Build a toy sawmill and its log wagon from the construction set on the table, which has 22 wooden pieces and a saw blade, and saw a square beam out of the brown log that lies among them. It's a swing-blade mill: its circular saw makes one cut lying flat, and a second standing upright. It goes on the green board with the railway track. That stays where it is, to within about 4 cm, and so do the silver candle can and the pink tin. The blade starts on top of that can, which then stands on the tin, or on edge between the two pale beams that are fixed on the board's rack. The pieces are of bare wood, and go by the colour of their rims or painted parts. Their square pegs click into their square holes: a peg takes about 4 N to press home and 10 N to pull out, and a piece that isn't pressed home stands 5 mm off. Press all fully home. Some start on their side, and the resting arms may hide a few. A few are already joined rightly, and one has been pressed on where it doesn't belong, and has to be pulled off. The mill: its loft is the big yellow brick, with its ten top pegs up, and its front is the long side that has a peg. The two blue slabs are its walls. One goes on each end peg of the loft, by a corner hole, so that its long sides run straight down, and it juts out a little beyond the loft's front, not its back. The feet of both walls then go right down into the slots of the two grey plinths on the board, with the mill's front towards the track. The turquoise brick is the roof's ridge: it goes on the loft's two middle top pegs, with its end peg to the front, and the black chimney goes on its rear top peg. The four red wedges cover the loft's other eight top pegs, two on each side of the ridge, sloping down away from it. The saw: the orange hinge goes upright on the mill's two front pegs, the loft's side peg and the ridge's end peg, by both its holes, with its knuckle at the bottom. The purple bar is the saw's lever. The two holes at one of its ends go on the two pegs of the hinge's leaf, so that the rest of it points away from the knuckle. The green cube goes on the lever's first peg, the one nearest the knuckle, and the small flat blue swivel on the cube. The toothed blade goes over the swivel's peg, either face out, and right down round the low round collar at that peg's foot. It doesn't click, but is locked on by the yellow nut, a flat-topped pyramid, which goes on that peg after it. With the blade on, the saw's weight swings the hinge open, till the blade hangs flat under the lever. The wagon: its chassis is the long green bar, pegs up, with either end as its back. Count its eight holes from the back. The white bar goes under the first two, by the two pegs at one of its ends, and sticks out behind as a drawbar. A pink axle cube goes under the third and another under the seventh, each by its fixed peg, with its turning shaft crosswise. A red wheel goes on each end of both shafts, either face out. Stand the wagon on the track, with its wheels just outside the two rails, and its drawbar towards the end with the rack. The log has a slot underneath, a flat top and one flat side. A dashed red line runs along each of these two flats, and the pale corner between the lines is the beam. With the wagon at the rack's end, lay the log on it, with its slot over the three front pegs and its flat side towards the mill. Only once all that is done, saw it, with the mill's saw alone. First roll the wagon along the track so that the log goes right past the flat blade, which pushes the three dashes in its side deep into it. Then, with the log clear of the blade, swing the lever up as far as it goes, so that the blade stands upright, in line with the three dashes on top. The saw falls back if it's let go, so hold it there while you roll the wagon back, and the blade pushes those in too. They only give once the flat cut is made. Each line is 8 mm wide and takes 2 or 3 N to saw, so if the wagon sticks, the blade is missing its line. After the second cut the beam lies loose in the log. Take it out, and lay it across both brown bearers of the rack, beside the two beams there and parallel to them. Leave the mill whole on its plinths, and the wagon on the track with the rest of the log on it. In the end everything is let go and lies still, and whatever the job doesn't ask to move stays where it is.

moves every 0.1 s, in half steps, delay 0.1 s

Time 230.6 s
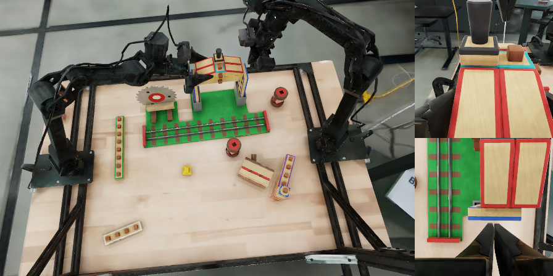C569 R531662382471595494489503599000 L501670382596525511511499401063

hold
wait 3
R509512469498488502540
R520526440498478504540
R532542405495468506530
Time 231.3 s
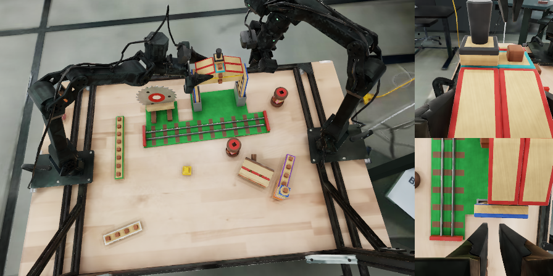C569 R533663378470595491484504599018 L501670382596525511511499401063

R537550387495462506510
R541554375495458506500
R543554376495458508500
R543556374495458508500
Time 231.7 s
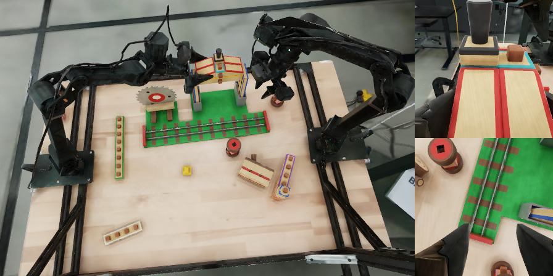C569 R540673355470593481459506591038 L501670382596525511511499401063

R543556374493456507500
R543556374495456508500
R543554374495456508500
R543556374495458508500
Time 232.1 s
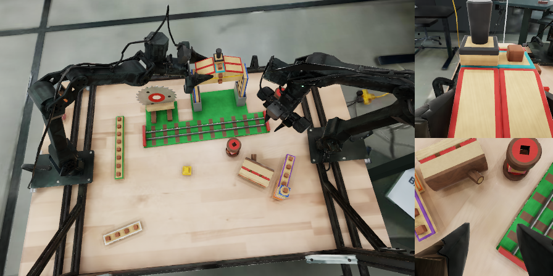C569 R549683330472591468433505574038 L501670382596525511511499401063

R543554374495458508500
R543554376495458508500
R542552380495460508500
R536544403495466506500
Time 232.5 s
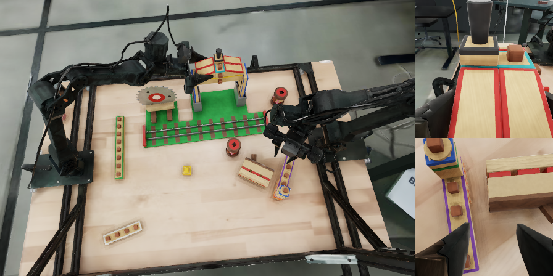C569 R556693308478588459416504554038 L501670382596525511511499401063

R528534422496474504500
R512516461498486502500
R505506486
hold
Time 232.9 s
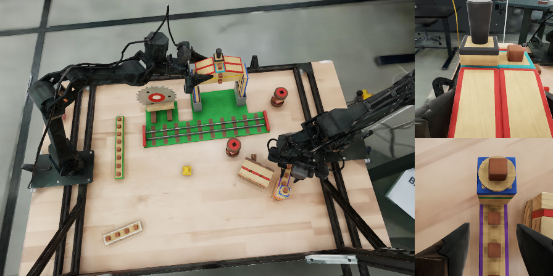C569 R562700293483587453407502537038 L501670382596525511511499401063

hold
hold
hold
R491524487
R484548474500500502500
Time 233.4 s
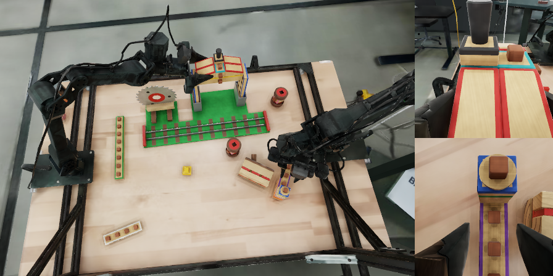C569 R562700292483587453407502537038 L501670382596525511511499401063

R487558469
R489552471
R490542477
R494534483
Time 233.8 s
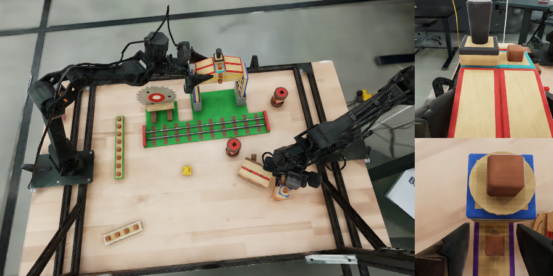C569 R559710287482587453407501537038 L501670382596525511511499401063

R497518492500502500462
R500506498500502500462
R502502502502500498469
R502502500502500500469
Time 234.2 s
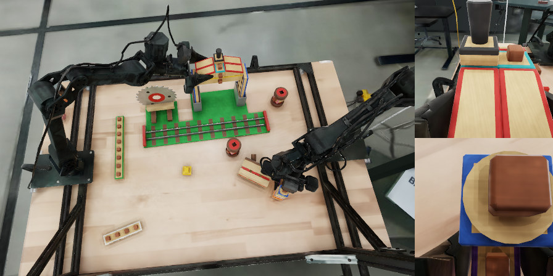C569 R558713285482586453407500537031 L501670382596525511511499401063

R502502500500500500469
R502502500
R502504502
R502472502
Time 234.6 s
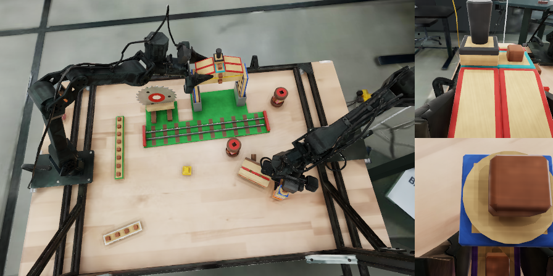C569 R558713285482586453407500537031 L501670382596525511511499401063

R502442500
R490398495
R483374490
R483360504506500505490
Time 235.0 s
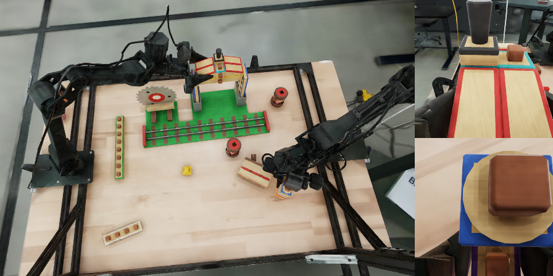C569 R558704285482587454407501538031 L501670382596525511511499401063

R488362521512500505490
R454402554533500513490
R418440578552500521490
R400482598566498521490
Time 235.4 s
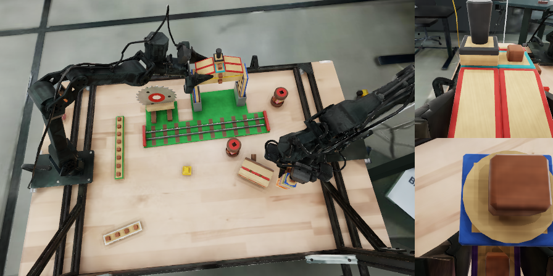C569 R553678289480590462407495537031 L501670382596525511511499401063

R397502604569498517490
R406508611572496507490
R412502616572494503490
R421496623575492495490
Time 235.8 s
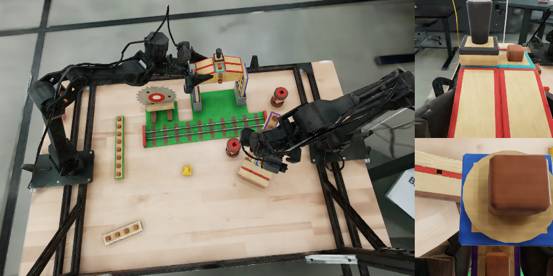C569 R533677310470595506408469525031 L501670382596525511511499401063

R427494627576492487490
R435486630576494480490
R441482631579494474490
R449478632580494462490
